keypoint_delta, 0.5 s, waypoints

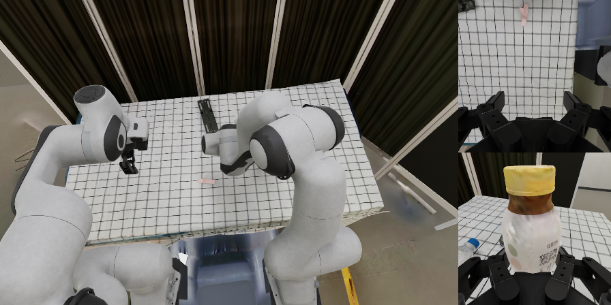R 175 996 601, 88 41 24, 29 -5 -96, 57. L -326 793 424, 0 100 1, 8 1 -100, 85. Camera 1114, -2 87 49, 100 2 0

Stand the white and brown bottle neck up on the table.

R519509520518470473496480548
